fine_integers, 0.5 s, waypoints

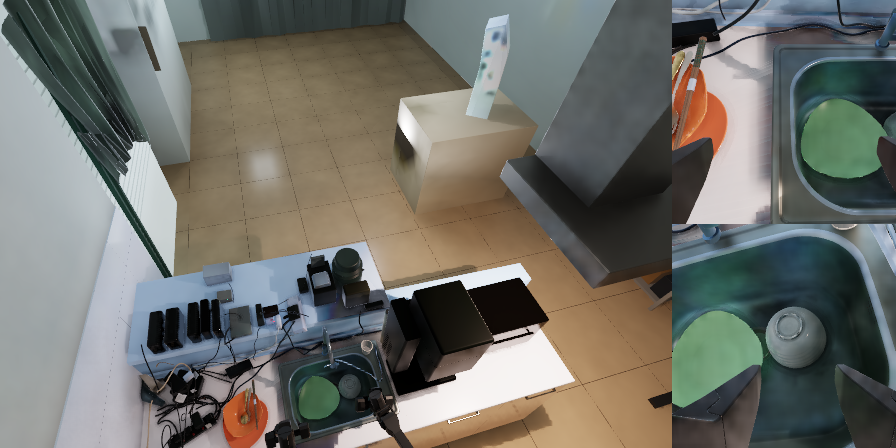R 399 -163 158, 68 10 -73, -10 -97 -23, 39. L 351 243 279, 77 -2 -64, -1 -100 1, 86. Camera -65 126 2064, 64 -16 -75, -25 -97 0
39932,-16276,15790,-27535,2592,-10651,3881,35096,24290,27878,28318,-21,13204,8600

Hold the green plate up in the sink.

46551,-6194,-983,-26352,6361,-6720,4002,35096,24290,27878,28319,-26,13205,8600
